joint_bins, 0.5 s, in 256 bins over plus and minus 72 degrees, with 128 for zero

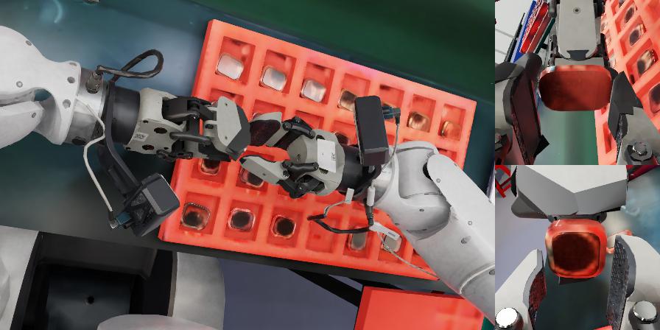R joints -58 -44 23 -89 -30 -50 -5, 281 3 140, -1 100 0, 86 0 -51, 35. L joints 32 -44 16 -87 97 26 48, 279 25 143, 1 -100 0, -50 0 -87, 35. Camera 254 252 709, 1 -41 -91, 22 -89 40

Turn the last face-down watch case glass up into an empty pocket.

131 129 123 128 128 129 125 71 128 128 128 128 128 128 128 47
